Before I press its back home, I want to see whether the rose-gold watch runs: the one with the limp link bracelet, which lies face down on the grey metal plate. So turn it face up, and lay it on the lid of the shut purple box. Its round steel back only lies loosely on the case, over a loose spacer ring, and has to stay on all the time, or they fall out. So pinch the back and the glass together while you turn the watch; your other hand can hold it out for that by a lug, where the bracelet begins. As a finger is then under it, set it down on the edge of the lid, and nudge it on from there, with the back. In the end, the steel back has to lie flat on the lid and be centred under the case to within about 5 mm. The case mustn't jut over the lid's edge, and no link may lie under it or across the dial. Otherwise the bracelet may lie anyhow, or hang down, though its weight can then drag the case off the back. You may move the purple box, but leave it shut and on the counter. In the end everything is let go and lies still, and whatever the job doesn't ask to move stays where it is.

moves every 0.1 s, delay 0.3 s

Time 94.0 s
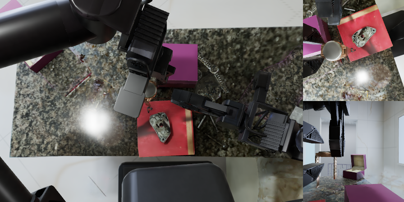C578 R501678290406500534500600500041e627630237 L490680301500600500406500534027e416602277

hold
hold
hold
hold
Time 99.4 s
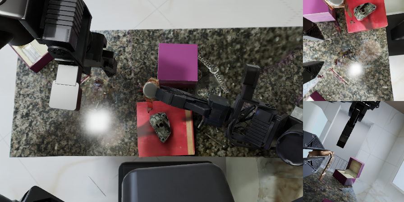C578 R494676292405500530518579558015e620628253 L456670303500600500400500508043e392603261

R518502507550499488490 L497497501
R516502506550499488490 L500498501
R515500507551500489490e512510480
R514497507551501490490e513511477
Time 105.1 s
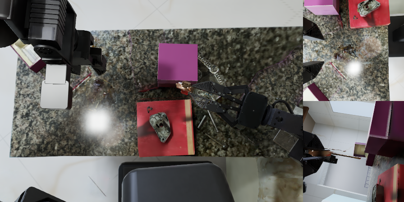C578 R514675293406500535466508406015e630643214 L453669304500600500400500503043e391599256

R513512499460507515490
R513514501460509516490
R512517502461510518490
R510517503462510519490
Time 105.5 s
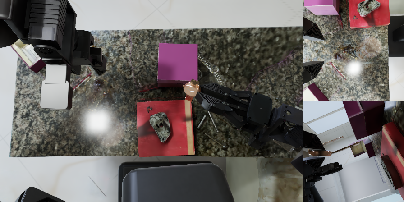C578 R518678292408500539465457417015e630645207 L453669304500600500400500503043e391599256

R509519504464510519490
R508519505468510519490
R506518504475509516490
R504516503481509513490
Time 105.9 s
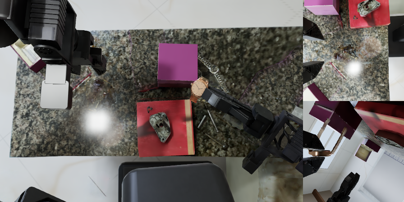C578 R523684294415499553476411461015e629645203 L453669304500600500400500503043e391599256

R503513503487509509490
R501510501492508506490
R500507501496506504490
R499506500499505501490
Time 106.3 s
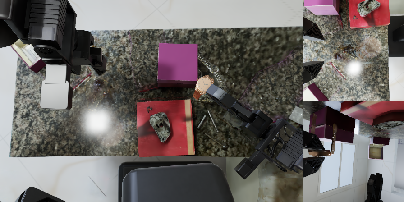C578 R526691297425500566496400495015e630645206 L453669304500600500400500503043e391599256

R499503500500503500490
R498501498500501501490
hold
R498500499
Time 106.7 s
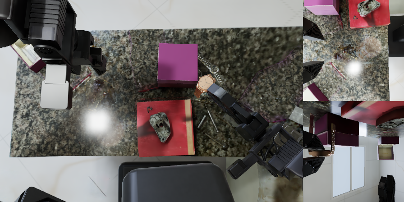C578 R527694298432501573499400500015e630645210 L453669304500600500400500503043e391599256

hold
R499498499
hold
hold
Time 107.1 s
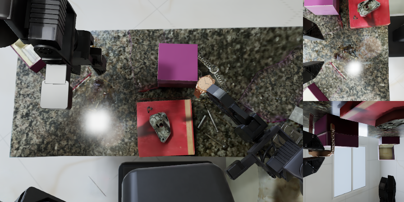C578 R527694298432500574500400500015e630644212 L453669304500600500400500503043e391599256

hold
hold
hold
hold
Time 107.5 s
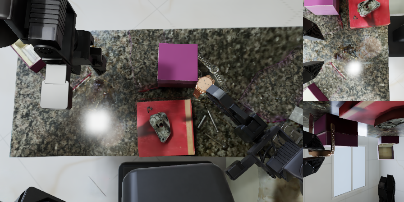C578 R527694298432500573500400500015e630644212 L453669304500600500400500503043e391599256

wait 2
R499501501
R498501501
R497502501
R498501501
R498501501
hold
R498501500
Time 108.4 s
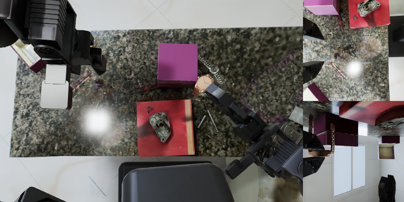C578 R526694298432500573500400500015e630644215 L453669304500600500400500503043e391599256

R498501501
R497502501
R498502501
R497502500
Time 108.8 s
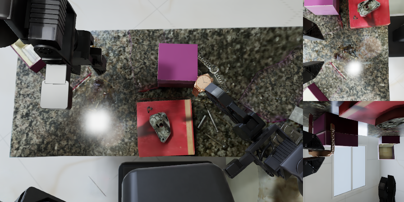C578 R526694299432500573500400500015e630643218 L453669304500600500400500503043e391599256

R498502501
R498502500
R498502500
R498502501
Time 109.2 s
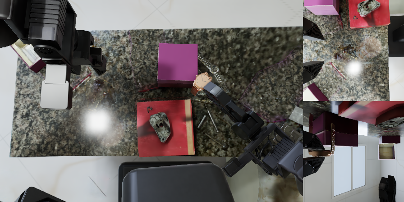C578 R525694300432499573500400499015e630643222 L453669303500600500400500503043e391599256

R497502501
R498502501
R498502500
R498502501
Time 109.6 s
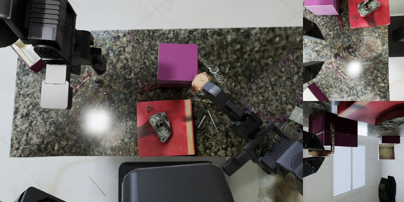C578 R524695300432500573500400500015e630642225 L453669303500600500400500503043e391599256

R498502501
R498502500
R498502501
R497502501
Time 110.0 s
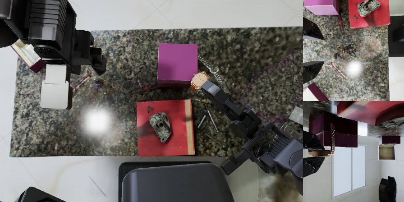C578 R524695301432500573500400500015e629642228 L453669303500600500400500503043e391599256

R497501501
R498501500
R498502501
R498502501
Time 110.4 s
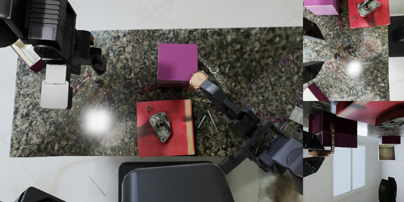C578 R523695301432500573500400500015e629641231 L453669303500600500400500503043e391599256

R498502501
R499502501
R498502501
R498502502
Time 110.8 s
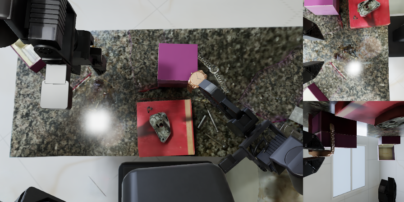C578 R522696302432500573500400500015e628641233 L453669303500600500400500503043e391599256

R498502502
R499502501
R499502501
R499503501
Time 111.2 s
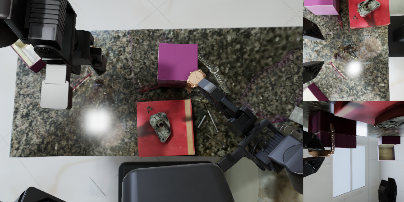C578 R521696302432500573500400500015e628641235 L453669303500600500400500503043e391599256

R499503502
R500503501500501499490
R500502501
R499503499
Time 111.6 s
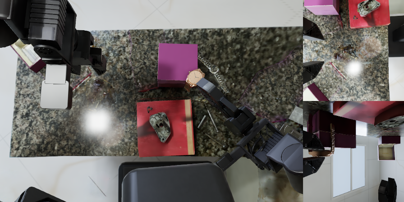C578 R520696303432499573501400500015e627641237 L453669303500600500400500503043e391599256

R499503499
R500503500
R501504501
R501504501
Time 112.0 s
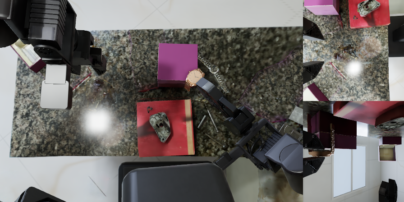C578 R520696303433500574500400499015e627642238 L453669303500600500400500503043e391599256

R500504500
R500504500
R501504500
R501504500
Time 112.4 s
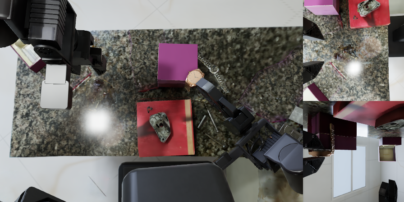C578 R520697303433500574500400499015e627642239 L453669303500600500400500503043e391599256

R501504500
R501504501
R501505501
R501506500
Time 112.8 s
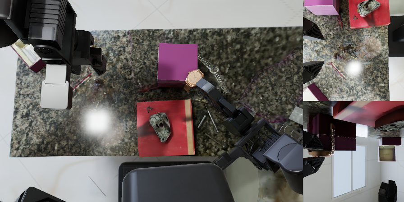C578 R520698303432499574500400499015e626642240 L453669303500600500400500503043e391599256

R501506500
R501507500
R500500500500500500490
hold
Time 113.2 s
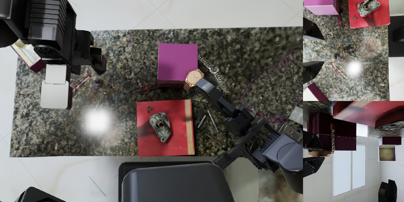C578 R520698303432498574501400498015e626643240 L453669303500600500400500503043e391599256

hold
hold
hold
R500501500500500500514
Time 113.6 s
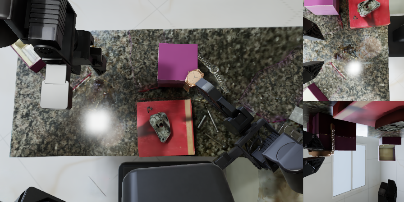C578 R520698303432498574501400498015e626643240 L453669303500600500400500503043e391599256

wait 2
R500501500500500500493
R500501500500500500490
R500501501500500500492
hold
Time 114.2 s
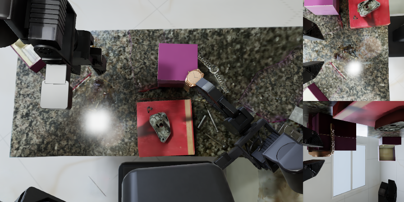C578 R520698303432498574501400498025e626643240 L453669303500600500400500503043e391599256

hold
hold
hold
R500500500500500500506
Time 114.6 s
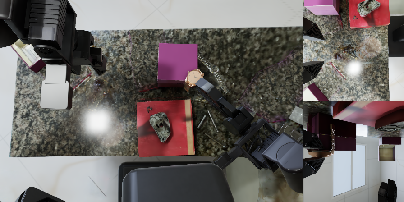C578 R520698303432498574501400498017e626643241 L453669303500600500400500503043e391599256

R500500500500500500506
R500500500500500500505
hold
hold
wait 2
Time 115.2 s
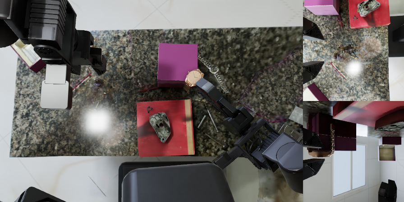C578 R520698303432498574501400498022e626643241 L453669303500600500400500503043e391599256

R500500500500500500509
R500500500500500500509
R500500500500500500506
hold
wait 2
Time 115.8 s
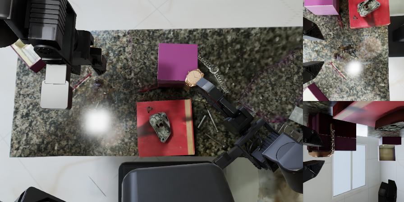C578 R520698303432498574501400498030e626643241 L453669303500600500400500503043e391599256

hold
R502500498499500499500
R504500496498500499500
R508498493
R510498491
R508498494496500497506
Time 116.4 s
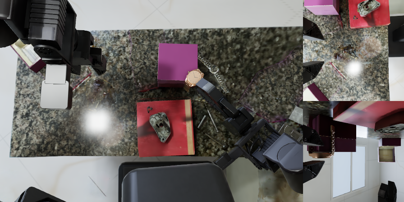C578 R521699302432500573500400500030e627642237 L453669303500600500400500503043e391599256

R505497497493499494506
R502488503491498490514
R500486508489498487512
R498477514489498485518
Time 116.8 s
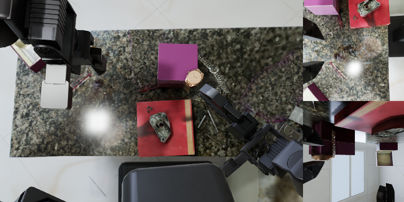C578 R523700299431507572495400506033e629642226 L453669303500600500400500503043e391599256

R493479511487496483513
R491480509488497482513
R491482508488497482508
R490485505487497482505
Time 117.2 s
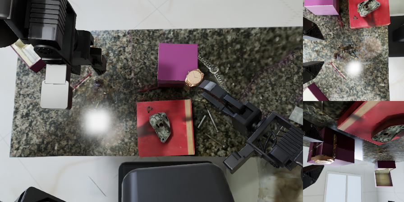C578 R523698300433538564474408528050e630645209 L453669303500600500400500503043e391599256

R492487507488498481500
R492489506488498480500
R494491507488498480500
R495494508487499481500
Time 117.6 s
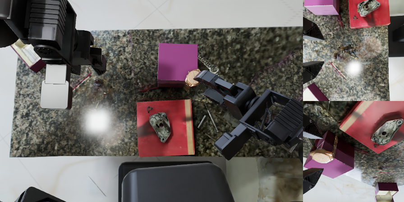C578 R521695302446569549452427549060e629634229 L453669303500600500400500503043e391599256

R495497508487501481500
R495500509487501482500
R495503507487502484500
R495504507488503486500
